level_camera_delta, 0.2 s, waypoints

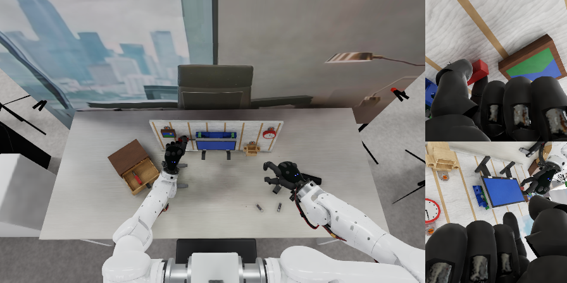R 193 954 341, -85 52 4, 5 14 -99, 23, tips -18 -132 192, -8 -160 191, -19 -118 105, -9 -115 98, 5 -116 88. L -160 1071 555, 36 29 89, -2 -95 31, 12, tips -11 145 196, -9 160 188, -13 122 113, 1 121 103, 13 122 91. Camera 1233, -1 89 45, 100 2 0

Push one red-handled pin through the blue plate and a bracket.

R500501500500500500502t501499500i501502499 L506500500500500500488t500500500i500500500r500500500l500500500
